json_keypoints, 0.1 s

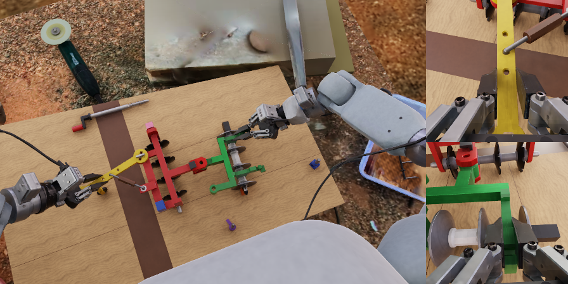R 414 -171 192, 8 87 -49, 100 -9 0, 10. L 419 193 216, 16 -69 -70, -97 -23 -1, 18. Camera 101 9 1213, 30 -11 -95, -35 -94 0
{"right": {"points": [404.0, -275.3, 250.7, 398.8, -169.7, 192.1, 428.7, -172.5, 192.1]}, "left": {"points": [399.0, 275.7, 300.3, 400.2, 188.3, 215.9, 437.1, 196.9, 216.1]}}

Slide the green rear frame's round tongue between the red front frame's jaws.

{"right": {"points": [403.9, -275.2, 250.6, 403.8, -170.0, 192.1, 423.7, -171.9, 192.1]}, "left": {"points": [399.2, 275.8, 300.2, 408.9, 190.4, 215.9, 428.4, 194.8, 216.0]}}
